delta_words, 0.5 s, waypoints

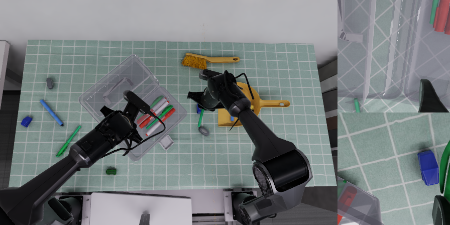R 178 787 196, -1 100 -3, 96 0 -27, 11. L -98 716 117, -6 98 20, 75 17 -64, 23. Camera 868, 6 98 21, 100 -6 0

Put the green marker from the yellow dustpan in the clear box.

R left 58 up 22 near 21 tipaway 1 cw 14 close 11 L left 103 up 1 near 23 tipnear 5 ccw 4 tipright 2 close 1
